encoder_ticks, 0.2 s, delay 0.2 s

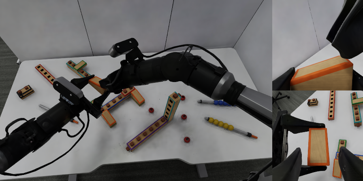R joints 44 95 -83 32 35 -17, 298 74 304, 33 76 -56, 74 -58 -34, 46. L joints -18 69 -28 37 -30 -16, 306 112 263, 75 -63 -20, -66 -72 -22, 63. Camera -3 8 704, 54 -2 -84, -5 -100 -1
2553,3130,1099,2410,2448,1857,46,1839,2835,1727,2472,1710,1867,63

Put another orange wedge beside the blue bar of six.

2562,3149,1101,2421,2425,1844,46,1839,2835,1727,2472,1710,1867,22
